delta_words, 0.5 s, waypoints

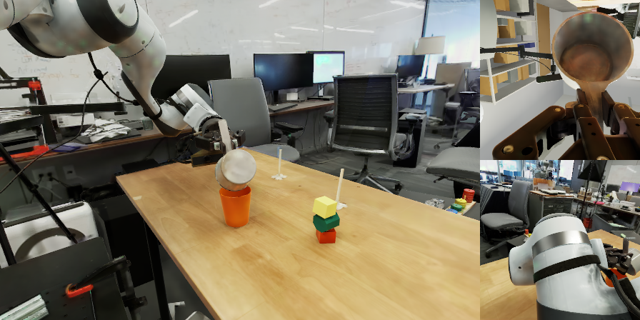R -35 151 582, 28 6 -96, 96 -2 28, 20. Camera 337, -2 30 95, 100 5 0

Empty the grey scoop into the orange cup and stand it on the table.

R right 2 away 4 tipnear 1 tipleft 1 close 20
